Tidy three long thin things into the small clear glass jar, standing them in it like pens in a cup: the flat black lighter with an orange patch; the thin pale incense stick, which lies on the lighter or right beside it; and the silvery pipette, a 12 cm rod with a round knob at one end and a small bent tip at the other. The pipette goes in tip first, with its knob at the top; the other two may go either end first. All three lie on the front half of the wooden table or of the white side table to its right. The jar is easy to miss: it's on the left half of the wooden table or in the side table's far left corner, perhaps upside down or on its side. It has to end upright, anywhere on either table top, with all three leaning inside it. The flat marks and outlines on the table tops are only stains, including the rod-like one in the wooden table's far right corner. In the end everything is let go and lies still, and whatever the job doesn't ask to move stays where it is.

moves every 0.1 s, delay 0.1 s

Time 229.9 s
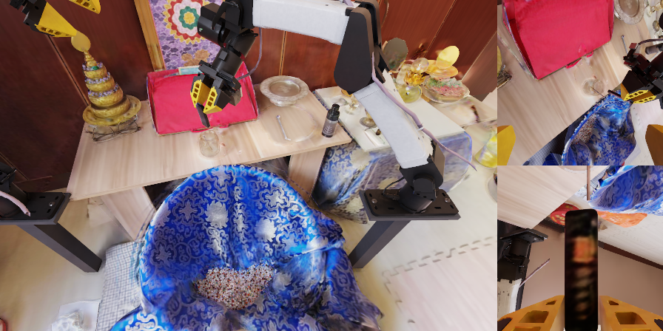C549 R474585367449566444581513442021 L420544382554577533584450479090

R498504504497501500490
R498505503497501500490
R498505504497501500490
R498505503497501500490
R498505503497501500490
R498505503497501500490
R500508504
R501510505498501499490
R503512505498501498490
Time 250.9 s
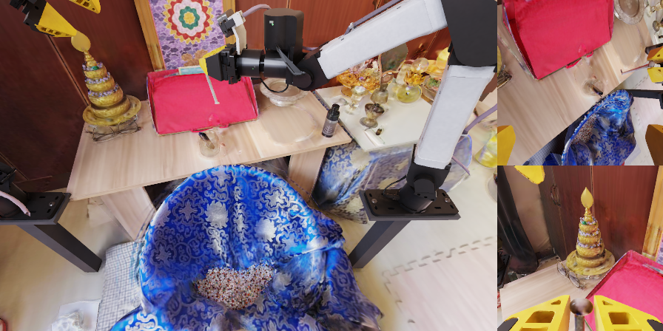C549 R474564386404507525526507596015 L420544382554577533584450479090

R480520479504488502490
R483525480502490499490
R486526481501492497490
R488525483500493497490
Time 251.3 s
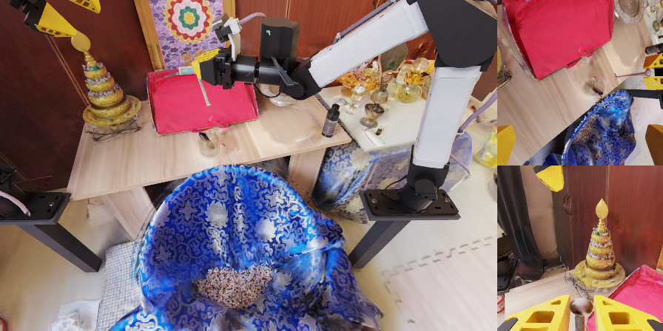C549 R470565383402499519519502598015 L420544382554577533584450479090

R489525484500493498490
R489526485500494498490
R489527485499494497490
R490525486499494496490
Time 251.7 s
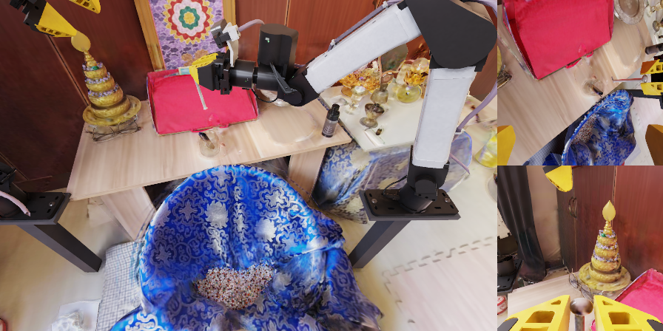C549 R469566380401497517517500599015 L420544382554577533584450479090

R492522489499495496490
R493520491499496496490
R493520491499496496490
R492519492499496497490
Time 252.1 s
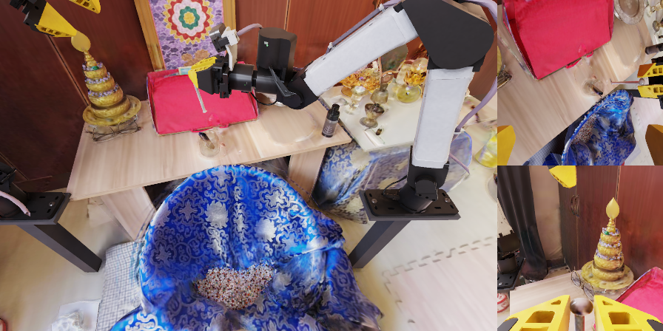C549 R469567379401497516516500599015 L420544382554577533584450479090

R493519492498496497490
R493519492498496496490
R492520492498496496490
R492519492498496496490
